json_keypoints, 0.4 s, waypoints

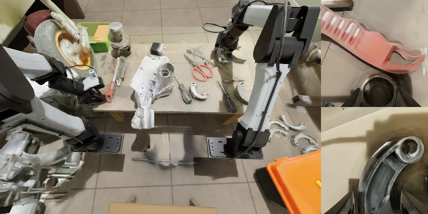R 528 -293 21, 31 9 -95, -24 -96 -17, 48. L 213 317 17, 19 -43 -88, -91 -42 1, 36. Camera -89 2 551, 43 4 -90, 4 -100 -2
{"right": {"points": [490.9, -303.6, 134.7, 535.8, -260.2, 26.7, 519.4, -325.1, 15.2]}, "left": {"points": [189.8, 368.9, 122.8, 187.1, 305.2, 17.3, 238.1, 329.0, 16.7]}}

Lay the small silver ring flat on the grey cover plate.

{"right": {"points": [502.0, -304.6, 192.5, 546.8, -260.9, 84.6, 530.6, -325.9, 73.0]}, "left": {"points": [199.0, 368.9, 163.9, 213.0, 313.0, 58.1, 231.0, 321.7, 57.8]}}
